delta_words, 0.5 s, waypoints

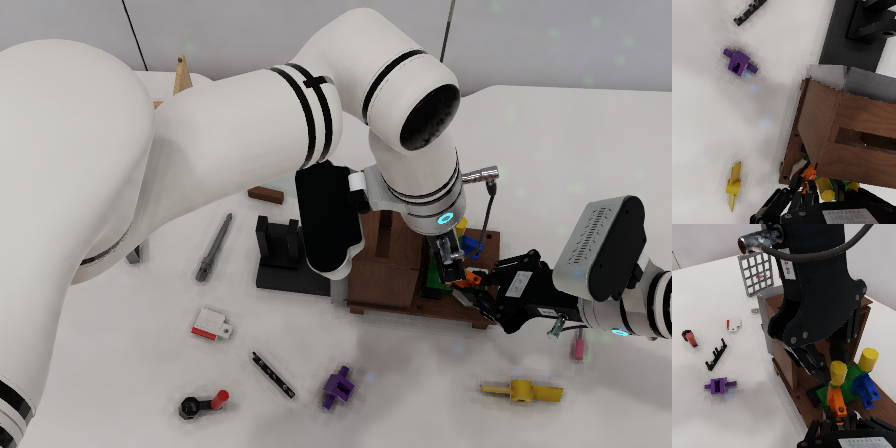R 153 711 290, -61 70 36, 51 0 86, 17. L 117 662 301, 26 96 8, -14 -4 99, 22. Camera 776, 0 89 46, 100 0 0

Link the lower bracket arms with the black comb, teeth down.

R right 86 up 71 near 49 tipnear 8 cw 15 tipright 9 L left 68 up 89 near 24 cw 17 tipleft 2 close 1
